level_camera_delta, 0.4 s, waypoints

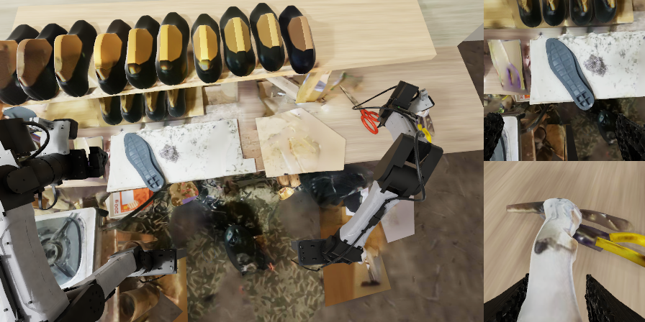R 623 825 444, 75 60 29, 35 3 -94, 44. L -385 562 183, -3 87 49, 100 1 5, 94. Camera 878, 0 96 30, 100 0 0

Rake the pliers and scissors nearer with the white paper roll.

R440514463473500499461 L500500500
